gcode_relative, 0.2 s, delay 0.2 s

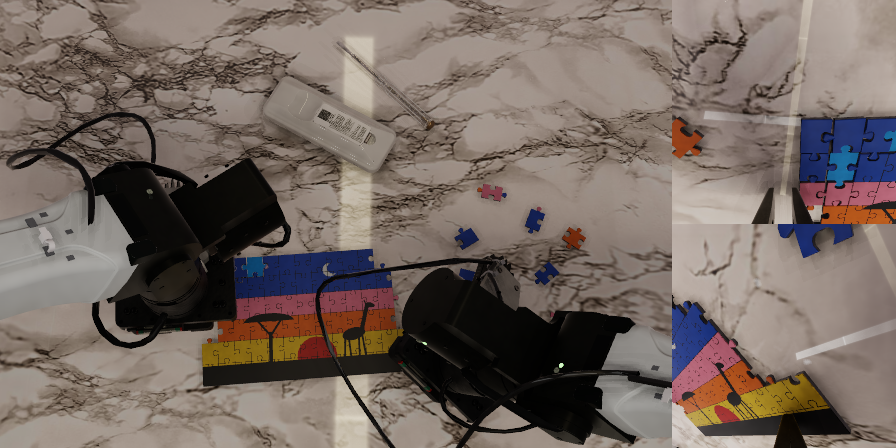R 154 -83 17, 20 44 -87, -54 -70 -47, 0. L 193 124 15, 0 0 -100, 10 -100 0, 11. Camera -2 -4 859, 32 -1 -95, 2 -100 2

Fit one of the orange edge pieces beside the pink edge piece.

T2 G91 G1 X-0.2 Y0.4 Z18.4 A0.0 B0.0 C0.0 S5.7
